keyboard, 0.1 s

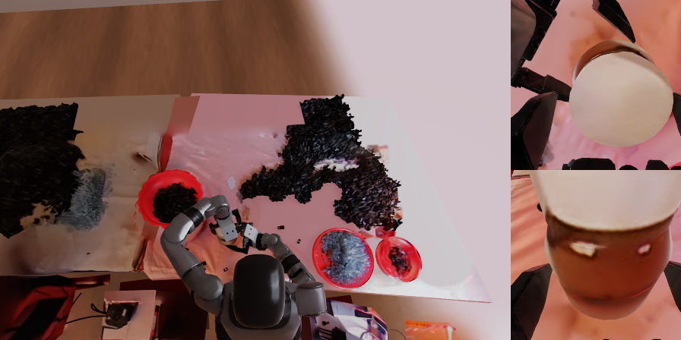R -81 1142 380, -92 30 24, 26 2 97, 81. L -94 1081 385, 6 99 -13, -93 1 -36, 81. Camera 1175, 1 86 51, 100 -1 0

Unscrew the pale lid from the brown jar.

-
